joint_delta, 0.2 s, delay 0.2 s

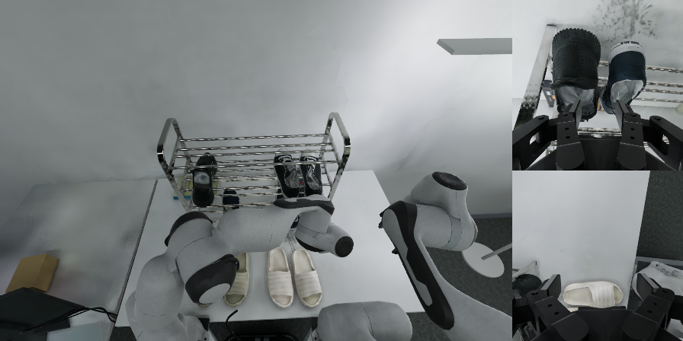R joints 3 -57 -25 -149 -20 94 28, 242 -450 384, 0 1 -100, -99 -13 0, 85. L joints -47 24 -17 -109 66 126 20, 418 -233 211, 69 11 -71, -16 99 0, 40. Camera -81 -4 1135, 65 1 -76, -1 -100 -2

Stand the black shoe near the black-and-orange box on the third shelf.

R495505487506498502496501 L489514504517514485492501
